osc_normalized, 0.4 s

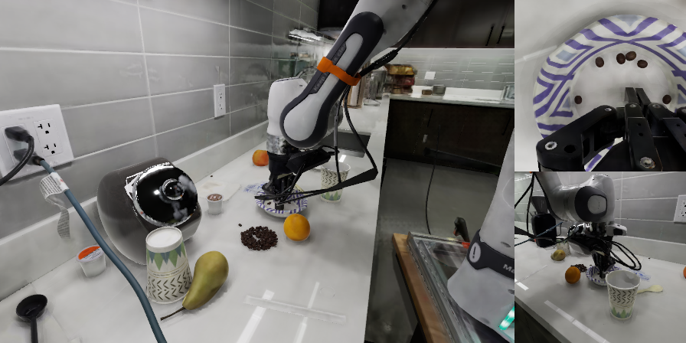R 460 -154 17, -1 0 -100, 50 87 0, 5. Camera 360 492 404, 23 -89 -40, -96 -26 2

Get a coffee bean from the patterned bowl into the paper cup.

[-0.009, 0.001, 0.120, 0.000, 0.000, 0.000, 1.00]
